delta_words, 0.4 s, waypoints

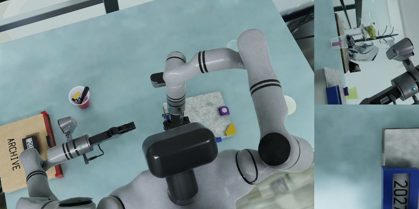R 68 1122 328, 6 95 -29, 97 1 23, 34. L -86 1034 319, 93 -5 37, 1 -99 -17, 40. Camera 1194, 0 93 36, 100 0 0

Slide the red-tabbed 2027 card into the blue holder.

R up 11 away 3 tipaway 0 open 1 L right 0 tipaway 0 open 1
